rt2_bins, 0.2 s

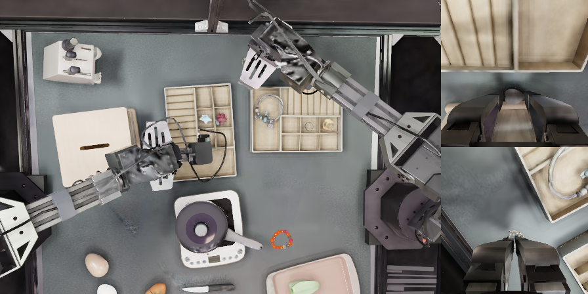R 344 -101 35, -4 -5 -100, -87 49 2, 0. L 137 137 14, -2 24 -97, -100 -8 1, 26. Camera 211 39 868, -7 -7 -99, -1 -100 7

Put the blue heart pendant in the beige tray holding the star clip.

0 128 128 128 128 128 128 255 130 119 146 129 128 128 255
